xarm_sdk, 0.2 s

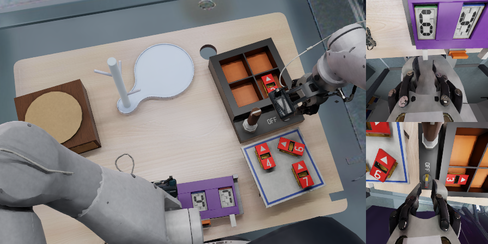R 425 -303 87, -6 32 -94, 98 18 0, 23. L 180 47 68, 4 0 -100, -5 -100 0, 31. Camera 128 39 1029, 32 -7 -95, -21 -98 0
right.set_servo_cartesian([425.0, -303.0, 86.7, 179.9, -19.1, 100.2])
right.set_gripper_position(158)
left.set_servo_cartesian([179.7, 47.4, 68.2, -180.0, -2.1, -3.0])
left.set_gripper_position(208)

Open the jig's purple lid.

right.set_servo_cartesian([425.1, -302.8, 86.6, 179.9, -19.1, 100.2])
right.set_gripper_position(162)
left.set_servo_cartesian([179.5, 48.3, 57.7, -180.0, -1.9, -3.1])
left.set_gripper_position(211)
